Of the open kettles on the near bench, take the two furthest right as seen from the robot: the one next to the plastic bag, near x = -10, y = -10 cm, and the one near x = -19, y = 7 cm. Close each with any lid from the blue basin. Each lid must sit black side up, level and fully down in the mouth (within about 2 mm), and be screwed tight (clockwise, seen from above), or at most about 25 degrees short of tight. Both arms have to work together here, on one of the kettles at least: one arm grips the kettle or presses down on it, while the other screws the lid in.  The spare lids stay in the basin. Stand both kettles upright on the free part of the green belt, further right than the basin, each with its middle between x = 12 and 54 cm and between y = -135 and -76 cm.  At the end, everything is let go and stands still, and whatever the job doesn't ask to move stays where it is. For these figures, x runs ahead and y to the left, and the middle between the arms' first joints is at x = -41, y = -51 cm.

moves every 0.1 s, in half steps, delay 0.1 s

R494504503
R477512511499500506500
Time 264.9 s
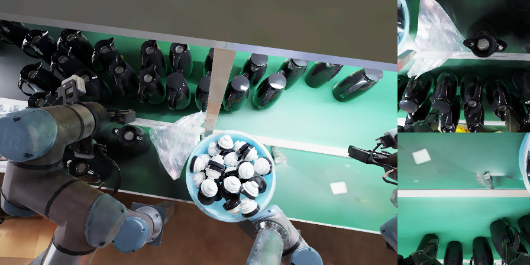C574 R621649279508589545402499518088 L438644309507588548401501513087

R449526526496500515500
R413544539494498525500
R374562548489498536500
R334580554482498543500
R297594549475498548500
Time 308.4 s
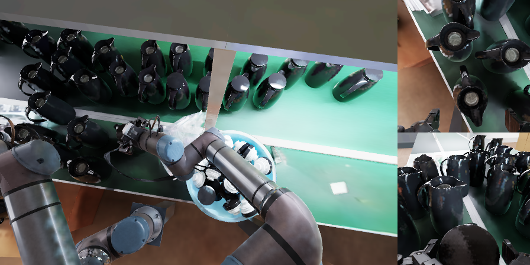C574 R423701308429562534544500590088 L373669272501600501559499581087

R498500502500500500473
R500500500500500500473
hold
R500500500500500500481
R502500500500500500483
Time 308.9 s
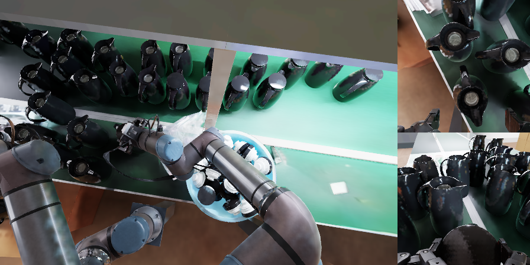C574 R422701308429562534543500590078 L373669272501600501559499581087

R502490500500500500483
R504482499500500500483
R506472497
R506462497
R506456499
R506454499
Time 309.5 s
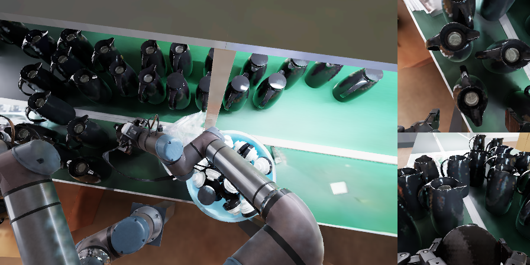C574 R423699308429562534543501590078 L373669272501600501559499581087

R504462501
R504470501
R502478502
R502484502
R500488502
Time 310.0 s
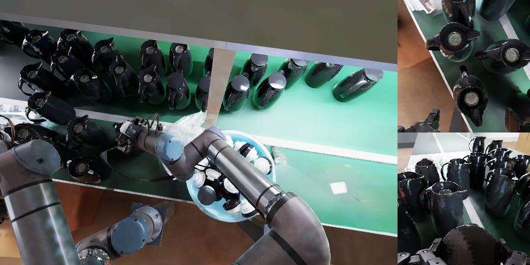C574 R423696308430562534544501590078 L373669272501600501559499581087

R500490502
R500490502
R500494502
R500496500
hold
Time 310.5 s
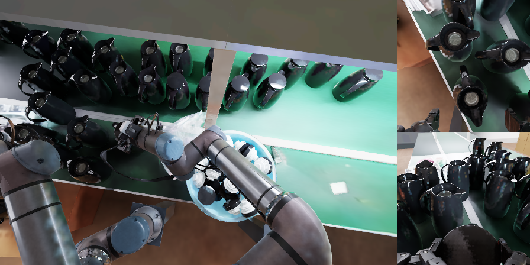C574 R423694308429562534543501590078 L373669272501600501559499581087

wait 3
R498474488
R498406456500494500490
R501320409500488500490
R510246361500482500490
R511280377500484500490
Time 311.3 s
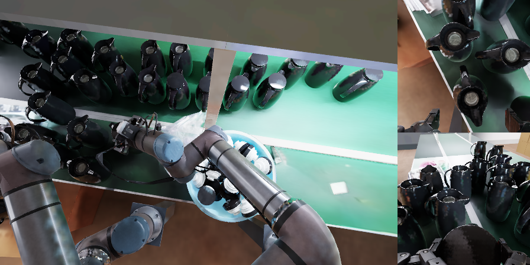C574 R423684304428562533542500591078 L373669272501600501559499581087

R522274361500484500490
R527318379500488500490
R521370410500490500490
R515416439500494500490
R509456464
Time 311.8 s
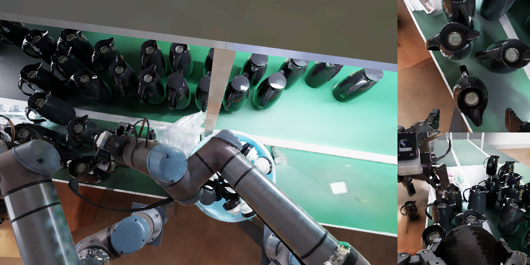C574 R426653286426561528535500594078 L373669272501600501559499581087

R503480481
R501492490
R499496494
hold
hold
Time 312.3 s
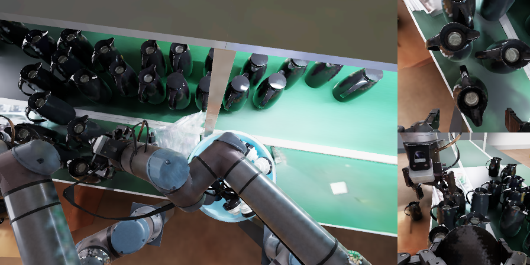C574 R427649282426562527534500594078 L373669272501600501559499581087

hold
R513498506
R553486521500502498490
R612470536499504494490
R683456550499508492490
R748444549499512490490
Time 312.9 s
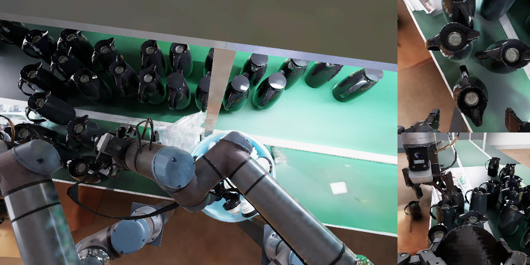C574 R432647284426562527534500594078 L373669272501600501559499581087

R709456537499510492490
R745456519499512492490
R768460494497514492490
R719472489497512494490
R739478464497514496490
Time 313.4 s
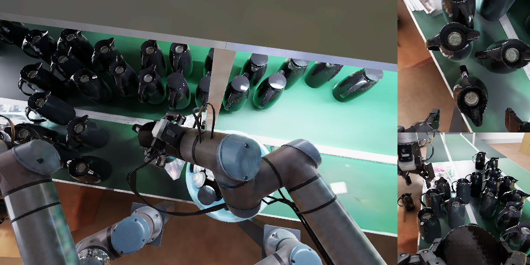C574 R467639289431565531540499592078 L373669272501600501559499581087

R740490437498518498490
R744504412498520502490
R689510422498518502490
R667524411499518504490
R638536409501520506490
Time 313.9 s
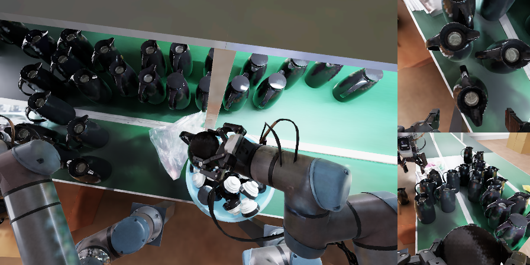C574 R503636280434566536547499588078 L373669272501600501559499581087

R622546410503520508490
R601552415503520510490
R575552431503518510490
R549544450503514508490
R528532472503510506490
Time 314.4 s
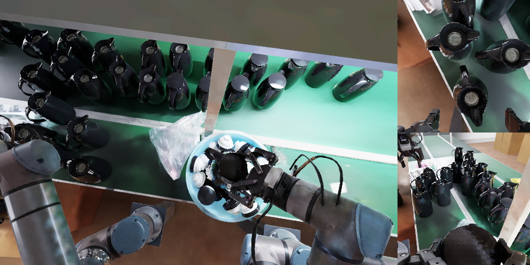C574 R520642267436563543556500583078 L373669272501600501559499581087

R516522486503506504490
R507514495
R504508499
R502506500
R502504502
